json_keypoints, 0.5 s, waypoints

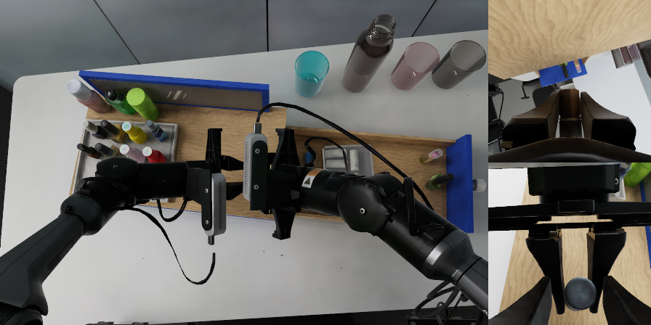R 298 21 205, 28 63 -73, 95 -8 29, 38. L 309 23 169, 9 -88 -47, 95 -6 29, 22. Camera 196 -1 780, 22 6 -97, -4 -100 -7
{"right": {"points": [264.7, -54.0, 292.2, 270.4, 23.7, 196.4, 325.9, 18.9, 213.5]}, "left": {"points": [298.0, 128.4, 225.7, 329.2, 22.0, 175.3, 289.6, 24.3, 163.1]}}

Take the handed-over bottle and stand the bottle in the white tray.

{"right": {"points": [241.3, -131.6, 286.6, 268.2, -51.9, 196.9, 315.9, -74.6, 207.1]}, "left": {"points": [278.7, 169.0, 237.1, 318.9, 67.5, 184.3, 284.7, 64.7, 175.6]}}
